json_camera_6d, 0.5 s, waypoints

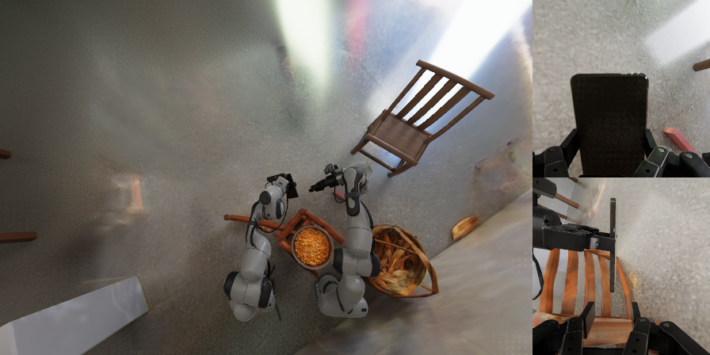R 289 72 1270, -77 37 52, 42 -33 85, 46. L 149 48 1321, 45 -17 88, 85 -22 -48, 74. Camera 1601, -8 -21 -97
{"right": {"position": [0.289, 0.072, 1.270], "rotation": [-0.484, -0.870, -0.096, 0.419, -0.327, 0.847], "gripper": 0.046}, "left": {"position": [0.149, 0.048, 1.321], "rotation": [-0.275, -0.961, -0.044, 0.851, -0.222, -0.475], "gripper": 0.074}}

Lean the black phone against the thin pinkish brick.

{"right": {"position": [0.289, 0.072, 1.270], "rotation": [-0.483, -0.871, -0.093, 0.421, -0.324, 0.847], "gripper": 0.047}, "left": {"position": [0.175, 0.045, 1.313], "rotation": [-0.309, -0.950, -0.040, 0.832, -0.250, -0.494], "gripper": 0.034}}
